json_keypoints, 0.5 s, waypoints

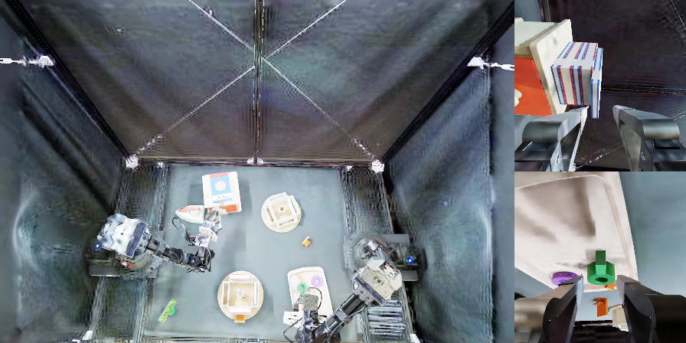R -182 -186 53, 63 -8 -77, 14 99 1, 30. L 140 142 185, 98 -21 -4, 5 4 100, 28. Camera -224 9 1256, 44 -1 -90, 1 -100 2
{"right": {"points": [-258.3, -176.0, 145.7, -185.9, -210.4, 53.0, -179.0, -161.0, 53.5]}, "left": {"points": [22.5, 167.0, 188.8, 140.8, 142.6, 208.3, 138.5, 140.5, 160.7]}}

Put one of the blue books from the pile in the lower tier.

{"right": {"points": [-258.3, -175.9, 145.4, -185.8, -210.3, 52.8, -179.0, -161.0, 53.2]}, "left": {"points": [30.1, 173.3, 180.5, 146.7, 144.4, 204.3, 146.5, 144.7, 155.3]}}
